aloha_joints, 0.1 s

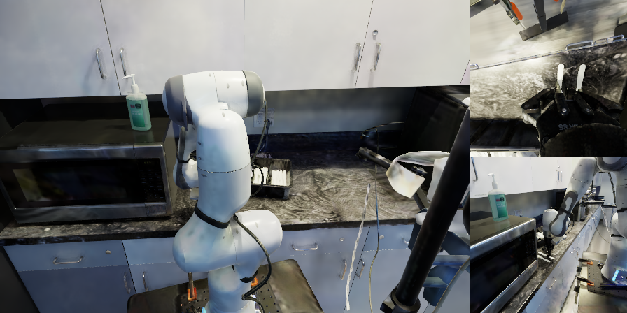R joints 2 10 -7 -150 0 162 16, 442 -40 15, 4 -2 -100, 37 93 0, 13. Camera -465 112 818, 83 -23 -50, -26 -96 0
[0.038, 0.171, -0.118, -2.614, 0.008, 2.827, 0.279, 0.15]

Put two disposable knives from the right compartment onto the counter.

[0.047, 0.193, -0.118, -2.594, 0.011, 2.825, 0.307, 0.03]
